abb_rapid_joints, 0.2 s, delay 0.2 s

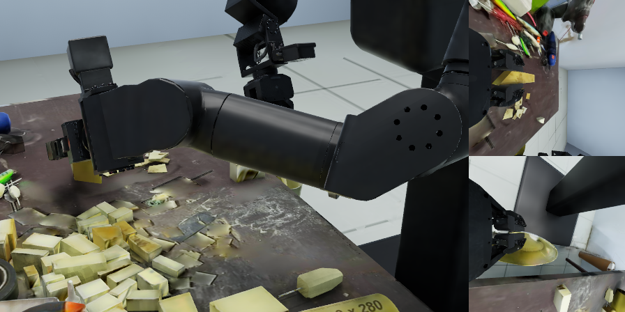R joints 82 -60 -16 -135 26 -2 34, 46 -224 -57, 0 51 -86, 97 21 12, 5. L joints -36 14 -49 -86 11 27 -50, 438 -173 67, 1 -89 -46, -100 -1 0, 30. Camera 598 722 468, -39 -82 -43, -90 43 0
T_ROB_R: MoveAbsJ [81.7,-60.1,-16.1,-134.5,25.8,-2.4,34.3], vmax, fine, tool0;
T_ROB_R: g_MoveTo 5.2;
T_ROB_L: MoveAbsJ [-36.3,13.7,-49.2,-86.2,11.2,27.2,-50.0], vmax, fine, tool0;
T_ROB_L: g_MoveTo 30.2;

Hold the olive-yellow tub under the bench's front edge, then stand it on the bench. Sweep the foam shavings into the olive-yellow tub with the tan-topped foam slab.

T_ROB_R: MoveAbsJ [75.7,-62.7,-12.2,-132.6,23.6,-0.8,34.6], vmax, fine, tool0;
T_ROB_R: g_MoveTo 0.0;
T_ROB_L: MoveAbsJ [-36.9,14.1,-51.0,-84.6,12.7,25.3,-48.4], vmax, fine, tool0;
T_ROB_L: g_MoveTo 15.0;
